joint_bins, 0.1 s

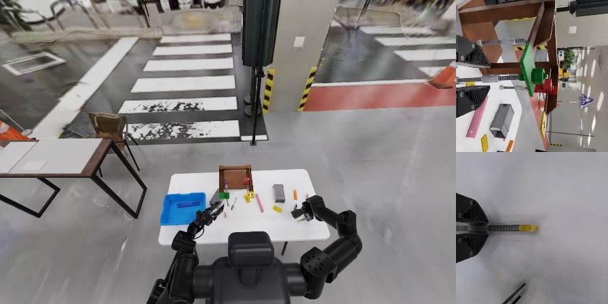R joints -70 -60 110 -72 10 6 49, 420 -505 19, 2 -21 -98, 96 27 -4, 13. L joints 13 29 -9 -107 20 -1 -29, 457 116 204, 70 -70 -13, -71 -70 0, 23. Camera -84 47 1376, 65 1 -76, -2 -100 -3

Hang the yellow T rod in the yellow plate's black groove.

125 123 127 121 128 129 131 0 128 128 128 128 128 128 128 59
